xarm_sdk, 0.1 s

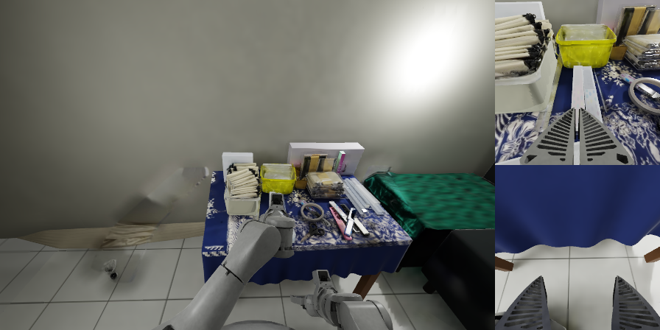R 417 -217 -217, 49 2 -87, 0 -100 -3, 119. L 606 -84 31, 77 -9 -64, -12 -99 0, 6. Base. Camera 41 26 633, 85 -1 -53, -2 -100 0
right.set_servo_cartesian([416.6, -216.7, -217.4, -178.1, -29.1, -1.0])
right.set_gripper_position(843)
left.set_servo_cartesian([606.5, -84.4, 31.2, -179.6, -50.4, -7.0])
left.set_gripper_position(40)
base.move(0.0, 0.0, 0.0)

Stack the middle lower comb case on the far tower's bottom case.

right.set_servo_cartesian([416.5, -216.8, -217.4, -178.1, -29.0, -0.9])
left.set_servo_cartesian([606.5, -77.5, 29.6, -179.6, -50.2, -7.1])
left.set_gripper_position(36)
base.move(-0.1, -0.1, 0.0)
